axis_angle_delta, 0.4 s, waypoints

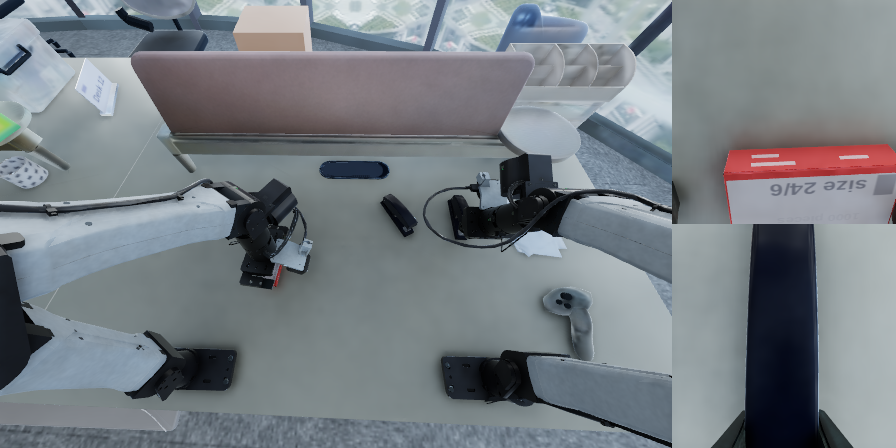R 316 -317 47, 34 -1 -94, -1 -100 1, 28. L 218 164 17, -7 2 -100, -99 11 7, 98. Camera 61 -2 554, 45 2 -89, 3 -100 -1

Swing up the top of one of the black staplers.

right position: -0.3 0.0 3.4; rotation: 0.06 1.00 0.00 7.4; gripper: 0.0
left position: 1.6 -0.3 0.6; rotation: 0.18 -0.14 -0.97 1.4
